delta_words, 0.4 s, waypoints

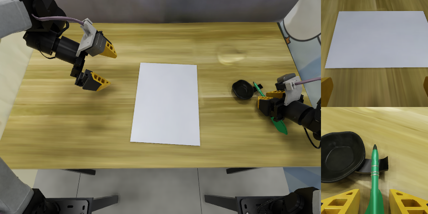R 353 518 276, -34 57 75, 90 -2 43, 29. L -143 411 312, 82 58 -6, -6 -2 -100, 94. Camera 539, 1 91 42, 100 -1 0

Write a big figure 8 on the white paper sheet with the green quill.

R right 2 up 19 away 4 tipaway 3 tipright 1 open 1 L right 0 ccw 1
